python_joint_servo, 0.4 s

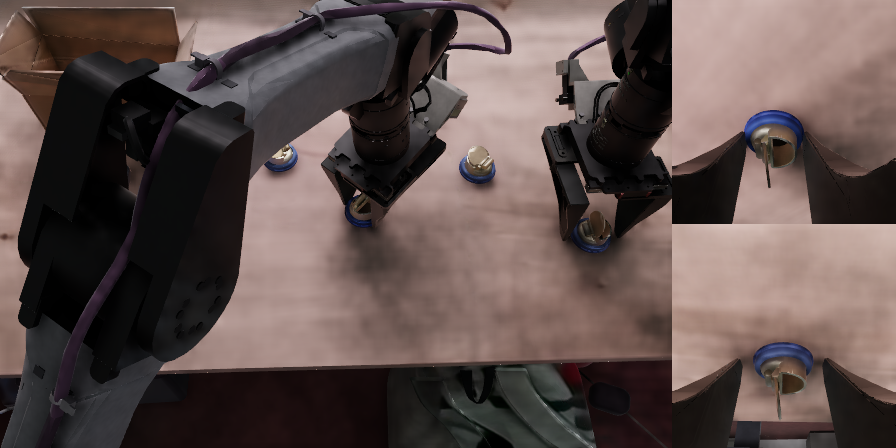R joints -6 128 99 -62 0 -11, 382 -277 14, -2 0 -100, 8 -100 0, 60. L joints -32 139 118 -60 2 10, 405 -22 15, 13 -12 -98, -66 -75 1, 42. Camera 58 5 544, 52 1 -86, 2 -100 0
right.servo_j([-0.109, 2.236, 1.721, -1.080, 0.000, -0.191])
right.gripper.move(0.060)
left.servo_j([-0.553, 2.424, 2.068, -1.041, 0.039, 0.167])
left.gripper.move(0.042)

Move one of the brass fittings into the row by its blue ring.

right.servo_j([-0.115, 2.230, 1.720, -1.078, 0.001, -0.188])
left.servo_j([-0.548, 2.346, 2.064, -1.050, 0.075, 0.336])
left.gripper.move(0.020)
